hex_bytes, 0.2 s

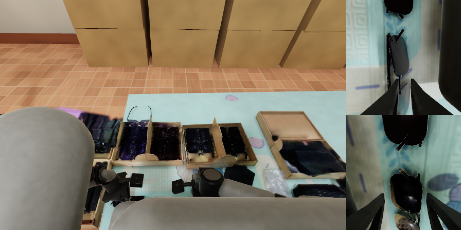R 111 707 219, 0 98 -21, 1 21 98, 52. L -167 686 216, 34 92 -20, 0 -22 -98, 14. Base. Camera 733, 1 72 69, 100 -1 0

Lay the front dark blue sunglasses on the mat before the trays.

8088157F67F88057FF6C97EC7D47F58177F77FBD5F800800800
